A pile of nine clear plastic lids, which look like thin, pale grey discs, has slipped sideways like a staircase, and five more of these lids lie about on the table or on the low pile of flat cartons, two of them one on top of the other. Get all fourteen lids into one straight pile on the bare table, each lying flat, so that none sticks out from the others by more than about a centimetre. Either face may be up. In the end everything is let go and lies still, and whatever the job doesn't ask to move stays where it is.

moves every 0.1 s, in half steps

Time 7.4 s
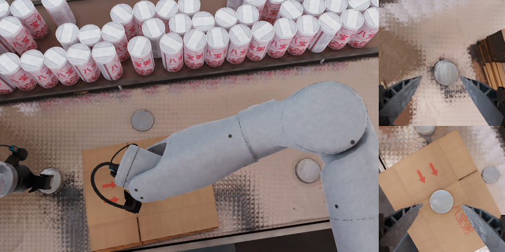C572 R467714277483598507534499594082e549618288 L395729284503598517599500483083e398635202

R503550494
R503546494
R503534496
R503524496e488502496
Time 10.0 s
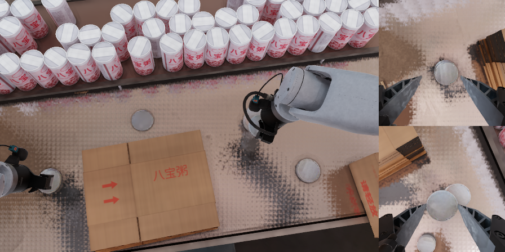C572 R548719319483598505533501594064e607609275 L395729284503599517599500483083e398635202

R535500522
R513500508
hold
hold
R489504518 L512520504
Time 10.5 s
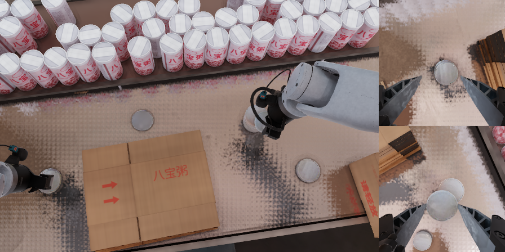C572 R551719321483598506534500594064e607610275 L395729284503598517599500483083e398636202

R478506539 L525540506
R475514541 L528548502
R479524533 L518546499
R490524515 L506532499
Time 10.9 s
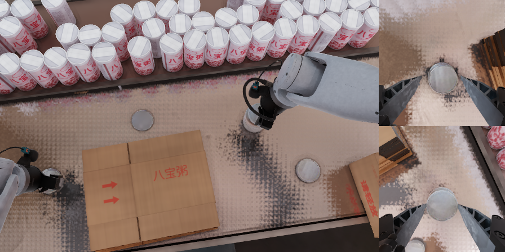C572 R548722328483598506534500594064e601612279 L398737285503598517599500483083e399641203

R495516503 L506522499
R498508500500500500520 L502510500500502500473
R498502502500500500520 L504506499500502500473
R496500501500500500513 L504502501500500500485
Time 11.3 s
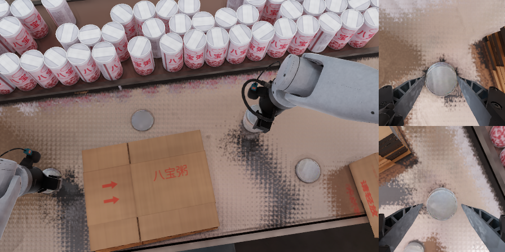C572 R547724328484598506534500594082e601613280 L398739285503599517599500483065e399642204

R496498501 L502502500500500498491e497492504
L504502501500500498491e497492504
L502502498500500500491
hold
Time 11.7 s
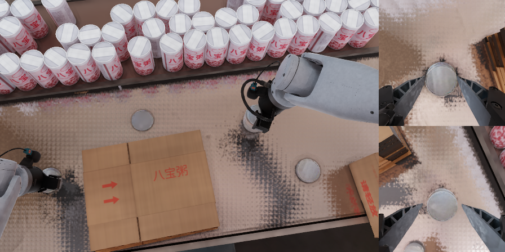C572 R547724328483598506534500594082e600613280 L399739285503598517599500483065e399641204

hold
hold
R512476504
R523454506
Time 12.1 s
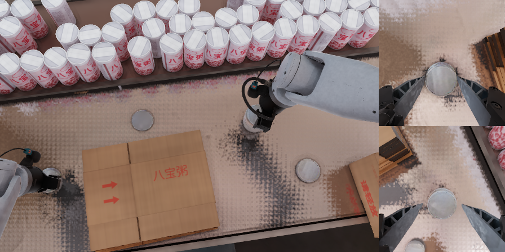C572 R548721328483598505533501594082e602611279 L399739285503598518599500483065e399641204

R567444515
R602446518
R620446525
R621446527
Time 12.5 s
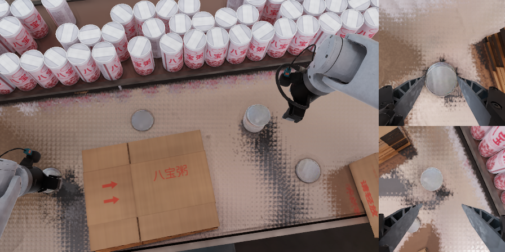C572 R567710332484599505532501595082e610606271 L399739285503598518599500483065e399641204

R621446527e548494455
R622446525e543500458
R616450524
R616452522
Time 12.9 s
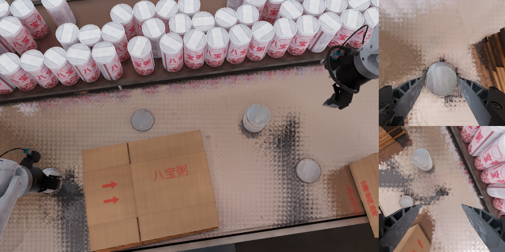C572 R591700336483598505533501595082e616605264 L399739285503598518599500483065e399641204

R590462518
R567472513
R534488505
R514498502
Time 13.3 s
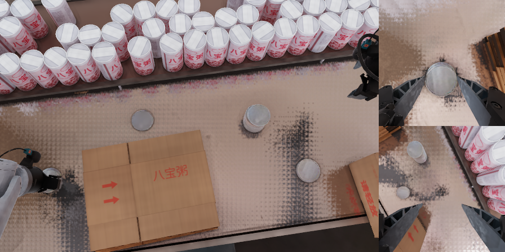C572 R602695339484598506534500594082e618604262 L399739285503598518599500483065e399641204

R503502496
R503502496
R501502496
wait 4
L502468500500510500490
L502436500500520500490
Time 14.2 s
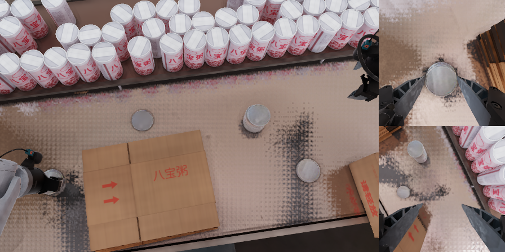C572 R602695338484598506534500594082e618604262 L400736284505599516597498478065e399639204

L514398514502522502490
L535380522502522502490
L579410539510526500490
L554458529508514501490
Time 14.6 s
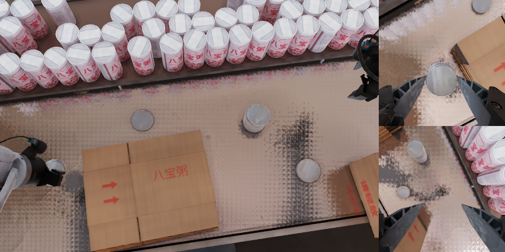C572 R602695338484598506534500594082e618604262 L411719287508598517593499462065e398633203

L520488511497502504490
L527486521502506502490
L549474526499508504490
L589478536497504504490e502442575
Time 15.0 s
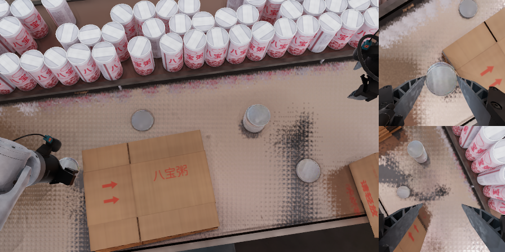C572 R602695338484598506534500594082e618604262 L419719289511598517591497458065e398630207

L618482547497500508490e508438603
L647480554498500510490e518434628
L656480553498500512490e530434641
L654484549500500512490e546444643
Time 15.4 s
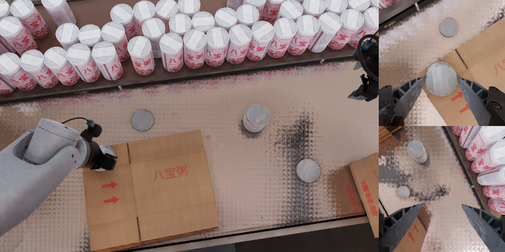C572 R602695338484598506534500594082e618604262 L445717297509598516592497461065e402624226

L653492545501502508490e559458641
L649496542501506504490
L639496544
L636496546
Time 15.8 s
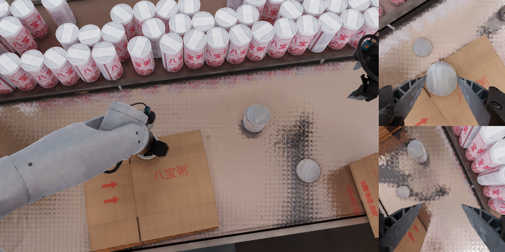C572 R602695338484598506534500594082e618604262 L474717305507599515592499460065e416618251

L636496546
L638496546502500500490
L640494547
L640494547
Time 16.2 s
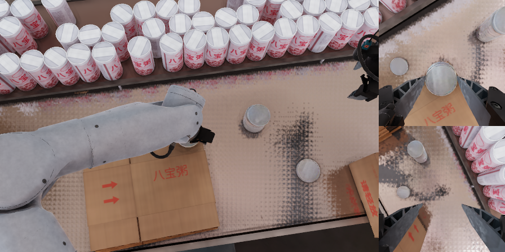C572 R602695338484598506534500594082e618604262 L502718312506599515592500461065e437619268

L641496545
L641496545
L641494543e619538531
L612494534e593536517
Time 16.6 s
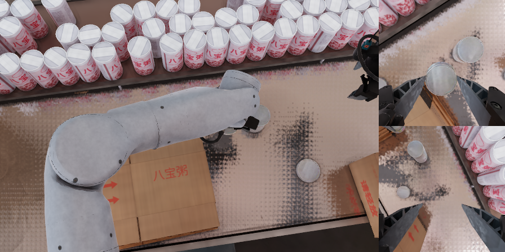C572 R602695338484598506534500594082e618604262 L528718320506599515592501460064e459624276

L586496522501498496490
L542496515
L517494507
L503494505
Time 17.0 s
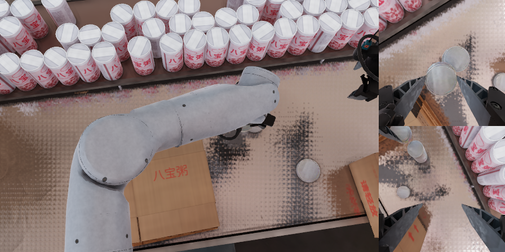C572 R602695338484598506534500594082e618604262 L536718322506599515592500461064e467627277

L503492505
L503492505
L501496504
L499496504
hold
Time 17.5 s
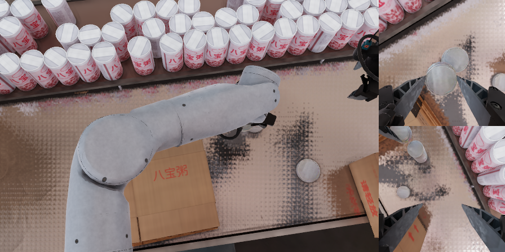C572 R602695338484598506534500594082e618604262 L536717322507599516592500461064e468627277

hold
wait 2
L517502507
L534504514
L552508514
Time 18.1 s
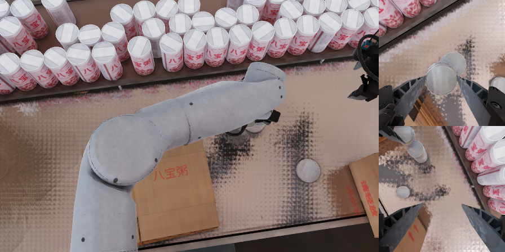C572 R602695338484598506534500594082e618604262 L540718325506598516592500461064e472628277

L558508517
L549514512
L535522508
L516522503
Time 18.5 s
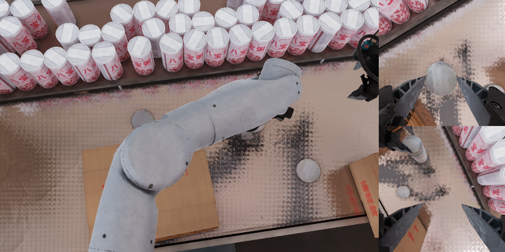C572 R602695338484598506534500594082e618604262 L548720328507598516592500461064e482632276

L504518499
L500510498500500500520
L501504496500500500520
L501502496500500500513
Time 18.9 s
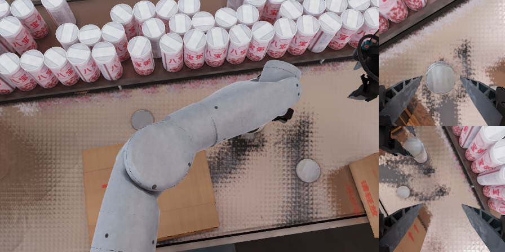C572 R602695338484598506534500594082e618604262 L548722328507598516592500461081e483633276

hold
hold
hold
R493514479500498500500 L494476499500494500500
R485526457500496500500 L488448500500488500500
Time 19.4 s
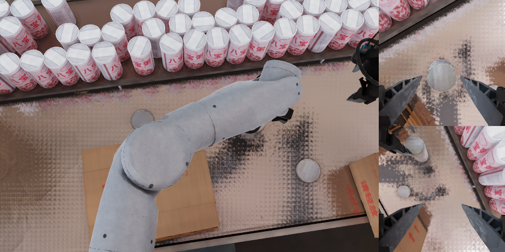C572 R601697336484599506533500594082e620605260 L547719327506599516593500465082e480631276

R471542427500494502500 L442458505500484500500
R462552409500492502500 L398486506500478500500
R455558398500490502500 L370510506500476500500e378516501
R455558398500490502500 L368520503500478500500e380528491
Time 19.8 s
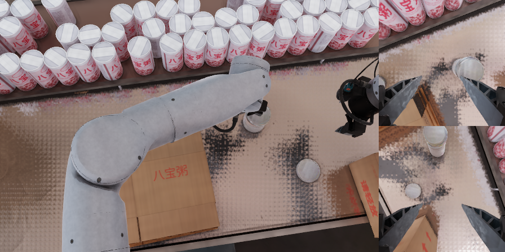C572 R595708317485599505527499596082e628610249 L526716329503598518598501479082e462629276

R454558397499490504500 L375526496498478498500
R453558399499492504500e542576430 L372524500498478500500
R454560406499492504500e535590431 L370526502498478500500
R452564409499494508500 L368526503500478500500e411520464
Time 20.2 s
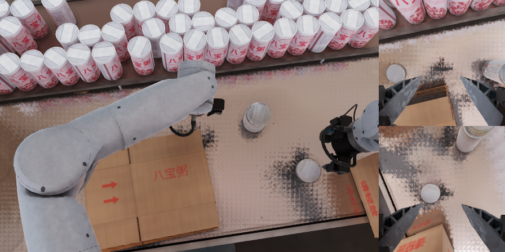C572 R588721297485599503520500598082e635623237 L500721329501598518600500495082e442631272

R465556440499494506500 L370526502500478500500e416522458
R476542472503494505500e504554474 L375526498498478498500
R491522491e503536484 L374524500500478500500
R491508493 L372526500500478500500
